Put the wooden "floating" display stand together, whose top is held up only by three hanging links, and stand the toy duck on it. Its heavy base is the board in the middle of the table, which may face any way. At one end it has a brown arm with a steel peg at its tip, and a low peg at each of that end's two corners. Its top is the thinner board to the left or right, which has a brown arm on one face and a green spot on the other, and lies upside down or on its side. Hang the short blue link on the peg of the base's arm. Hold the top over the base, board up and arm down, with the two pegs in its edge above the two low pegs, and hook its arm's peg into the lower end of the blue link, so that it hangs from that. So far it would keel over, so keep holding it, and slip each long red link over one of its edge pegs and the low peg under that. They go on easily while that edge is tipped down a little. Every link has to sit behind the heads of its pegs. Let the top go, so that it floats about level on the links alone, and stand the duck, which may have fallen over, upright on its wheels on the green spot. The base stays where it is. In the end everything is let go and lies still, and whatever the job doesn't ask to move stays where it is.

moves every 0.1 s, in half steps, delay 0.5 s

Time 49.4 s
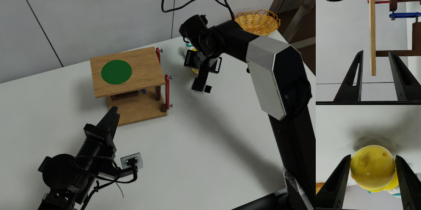C561 R530660378500592539402492520053 L473619314536501593499600499033

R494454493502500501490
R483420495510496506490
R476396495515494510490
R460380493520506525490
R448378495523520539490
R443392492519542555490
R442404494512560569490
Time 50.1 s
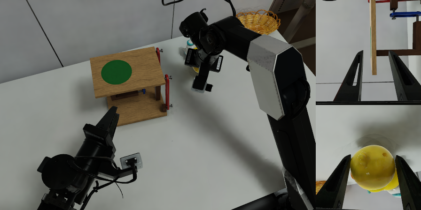C561 R530655377501592538403492521053 L473619314536501593499600499033

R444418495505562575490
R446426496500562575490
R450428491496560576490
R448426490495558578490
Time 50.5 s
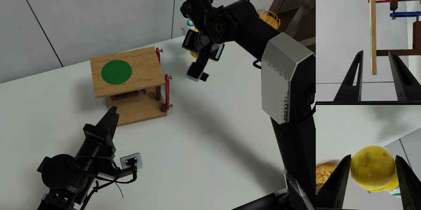C561 R524636377490587549410471532053 L473619314536501593499600499033

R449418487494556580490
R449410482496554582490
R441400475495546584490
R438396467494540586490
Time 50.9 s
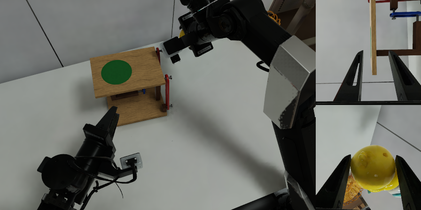C561 R514623376474577559462436567053 L473619314536501593499600499033

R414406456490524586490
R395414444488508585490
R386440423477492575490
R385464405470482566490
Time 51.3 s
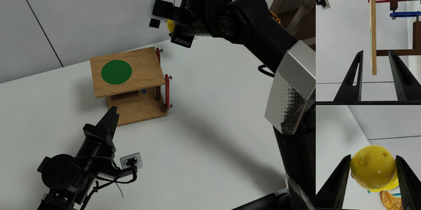C561 R504607374460560569541445572053 L473619314535501593499600499033

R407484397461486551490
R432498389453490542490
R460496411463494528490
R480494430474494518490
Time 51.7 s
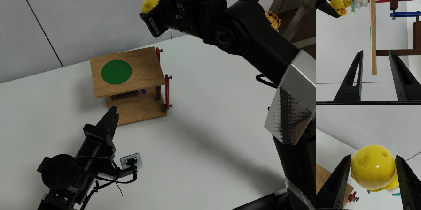C561 R488593367442541570572484568053 L473619314535501593499600499033

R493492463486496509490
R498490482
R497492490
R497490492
